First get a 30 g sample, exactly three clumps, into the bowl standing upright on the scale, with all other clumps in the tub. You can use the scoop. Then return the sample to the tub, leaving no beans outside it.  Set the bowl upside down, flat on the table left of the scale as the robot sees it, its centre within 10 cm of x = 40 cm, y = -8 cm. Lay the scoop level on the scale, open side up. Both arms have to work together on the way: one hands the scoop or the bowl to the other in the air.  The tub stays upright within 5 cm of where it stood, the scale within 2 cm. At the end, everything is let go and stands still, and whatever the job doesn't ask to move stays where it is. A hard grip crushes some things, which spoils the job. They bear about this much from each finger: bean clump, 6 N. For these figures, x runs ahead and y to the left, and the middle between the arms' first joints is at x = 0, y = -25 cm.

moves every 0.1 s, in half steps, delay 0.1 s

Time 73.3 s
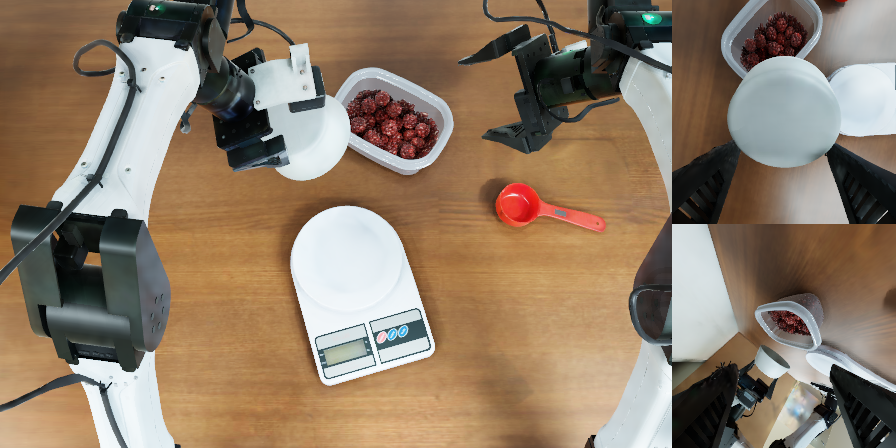C571 R543687355431570516538555426083 L481693346536593508523500403090

R546540455486506444500 L408546487493502549500
R544540451483506444500 L409552485492502551500
R546538452483508444500 L415574479488502546500
R548536452483510444500 L421596473485500542500
R548536452483512444500 L439600477488500530500
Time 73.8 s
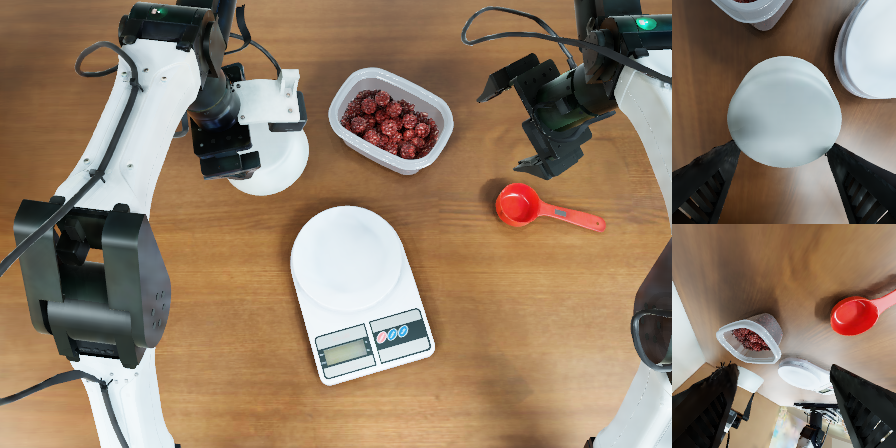C571 R551693346458590510551532420083 L468700345510599505520503402090

R548534452483512444500 L455588482489498519500
R551546451483512444500 L466556483491498511500
R551556451483512444500 L474536485492498509500
R542562462485512457500 L476524486493498508500
R530562476492510470500 L477522487494498506500
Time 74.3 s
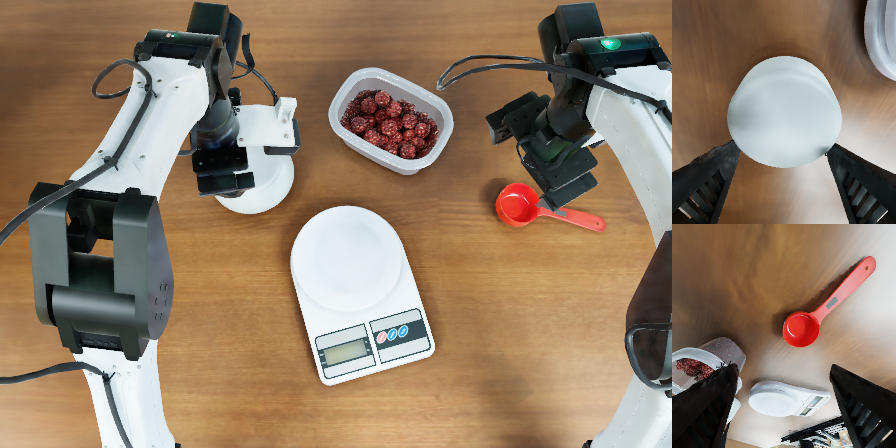C571 R558702336489599500554506416083 L464711344501600502519502402090

R519544490496508482500 L479522488495498504500
R510528490495504488500 L479522488495498504500
R504516493496502491500 L484516488495498504500
R501514494497502494500 L490510494
R501514494496502495500 L495506497
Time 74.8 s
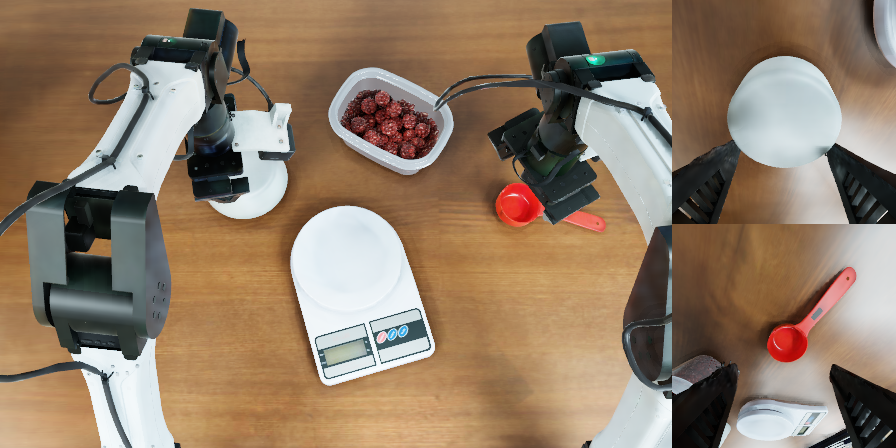C571 R561707335497600499552501415083 L462713342499600501520501402090

R501514494496502495500 L498504499
R500514496
R500512496
R499512497
R501510498
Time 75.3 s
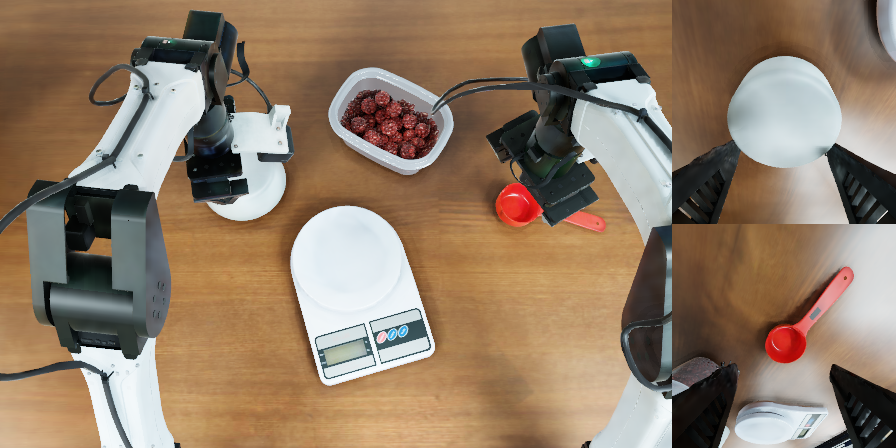C571 R561708334499600499551499414083 L462713342499600500520501402090

R501510498
R500506500
hold
hold
hold
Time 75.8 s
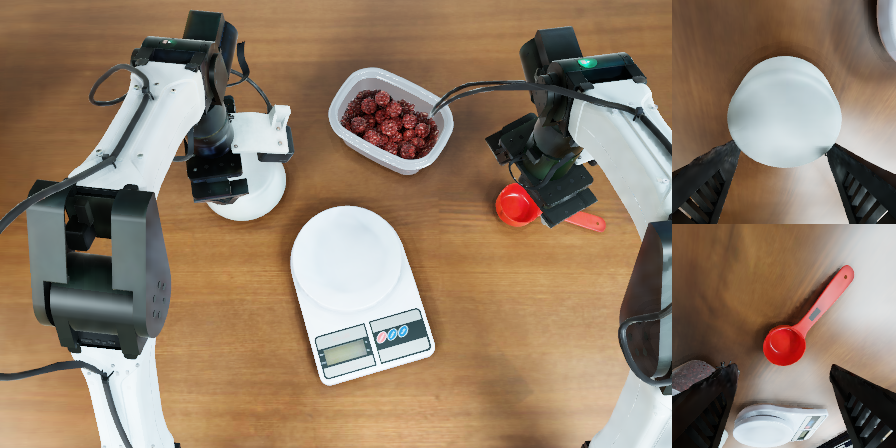C571 R562709334500600497551498414083 L462713342499600500520500402090

hold
L501504498
L499510497497500501500
L500512496
L500514496496500500500
L500512496496500500500
L500514496495500502500
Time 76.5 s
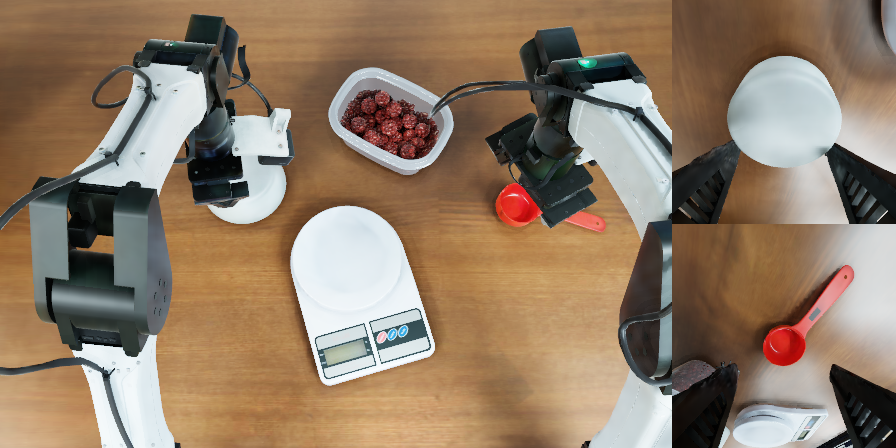C571 R562709334500600497551498414083 L462715342499600499520499402090

L500520496493500501500
L500500500500500500500
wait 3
R502518501500504500500 L500502500500500500514
R503538502500506500500 L500500500500500500506
R504554498500506500500 L490494497
R504562484494506499500 L480488495
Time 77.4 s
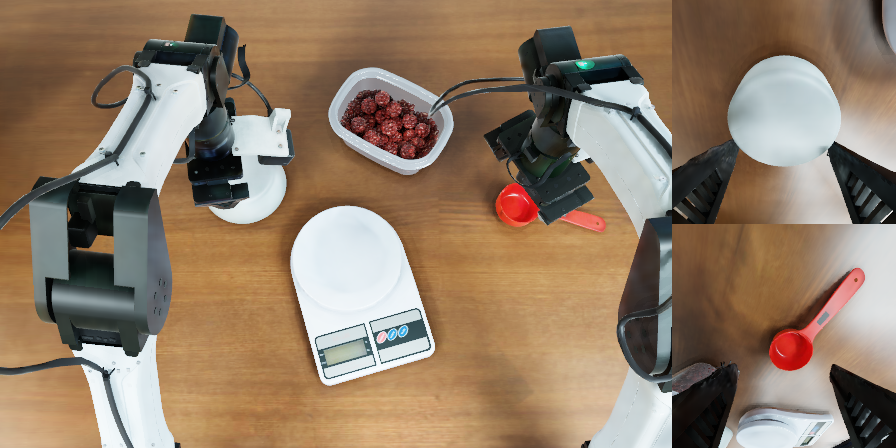C571 R561711336499600500551501414083 L462715342499600499520499402094

R505562482493504501500 L468470491
R506556485496504500500 L464452491
R504540484496504500500 L475452495
R504524484496504500500 L481438505509504500500
R504512489 L486428513512504500500
